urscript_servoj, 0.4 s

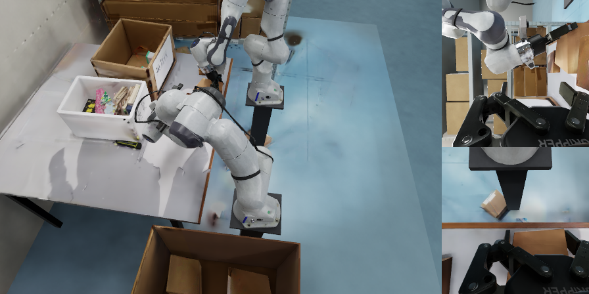R joints 66 -11 -63 -164 -9 134 13, 234 -342 57, -42 2 -91, 2 100 1, 88. L joints -6 29 -25 -120 -95 107 58, 407 -125 235, -26 -97 0, 0 -1 -100, 88. Camera 59 884 1256, 8 -55 -83, -99 -14 0
servoj([1.1537, -0.1946, -1.1039, -2.8612, -0.1554, 2.3342, 0.2290]) # right
rq_move(1) # right
servoj([-0.1089, 0.5116, -0.4377, -2.0945, -1.6594, 1.8754, 1.0162]) # left
rq_move(1) # left

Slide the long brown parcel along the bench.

servoj([1.1335, -0.1987, -1.0951, -2.8757, -0.1819, 2.3485, 0.2480]) # right
rq_move(0) # left
